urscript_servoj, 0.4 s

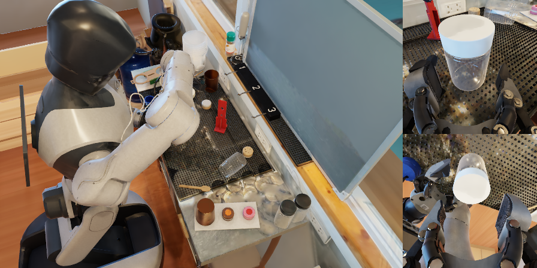R joints 49 -91 -26 -90 62 46 63, 329 55 148, 1 0 -100, 42 -91 0, 74. L joints 50 -26 6 -136 43 45 22, 305 66 59, 81 -57 -10, -57 -82 0, 75. Camera 106 -749 1082, 22 58 -78, 93 -36 0
servoj([0.8577, -1.5807, -0.4569, -1.5635, 1.0822, 0.7989, 1.1076]) # right
rq_move(98) # right
servoj([0.8734, -0.4530, 0.1060, -2.3707, 0.7539, 0.7922, 0.3921]) # left
rq_move(96) # left

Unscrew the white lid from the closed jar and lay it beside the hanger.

servoj([0.8662, -1.5979, -0.5197, -1.5938, 1.1679, 0.7601, 1.0185]) # right
rq_move(97) # right
servoj([0.8759, -0.5137, 0.0549, -2.3345, 0.7607, 0.7926, 0.3363]) # left
rq_move(93) # left
